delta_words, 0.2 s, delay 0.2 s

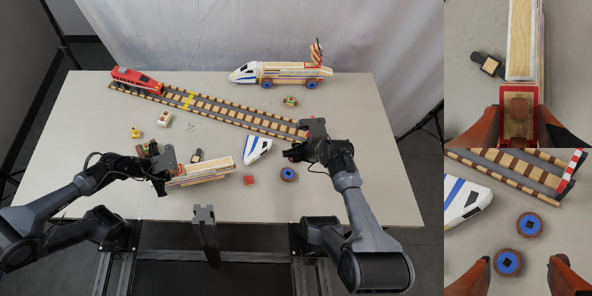R 240 731 413, -4 87 50, 100 0 8, 51. L -169 774 371, 45 83 34, 23 25 -94, 31. Camera 903, -1 86 50, 100 2 0

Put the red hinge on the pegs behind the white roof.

R right 0 tipaway 0 open 1 L right 3 away 3 tipaway 0 close 13
